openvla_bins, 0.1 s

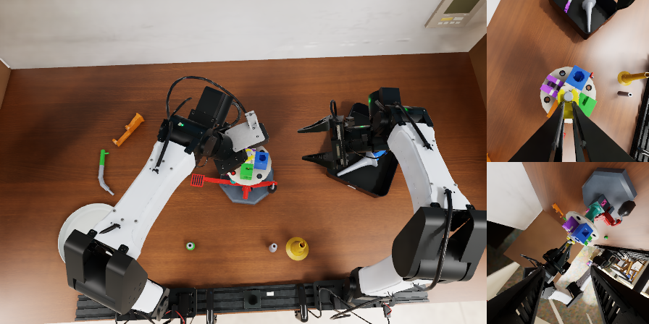R 144 -41 733, -92 7 38, 20 93 31, 64. L -4 -18 763, 46 14 87, 38 86 -34, 12. Camera 903, 0 -37 -93

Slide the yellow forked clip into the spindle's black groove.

128 128 128 128 128 128 174 128 128 128 128 128 128 0
